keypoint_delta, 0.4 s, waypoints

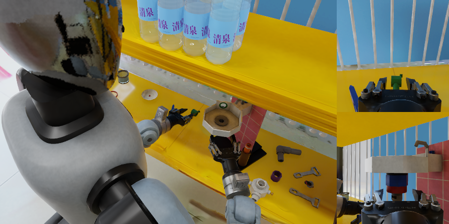R 191 732 620, -10 -10 99, 100 0 10, 65. L 101 875 860, 63 33 70, 74 1 -67, 43. Camera 924, 0 71 70, 100 0 0

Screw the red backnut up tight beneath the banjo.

R472498499539497516549498485 L500500500504500496497500502
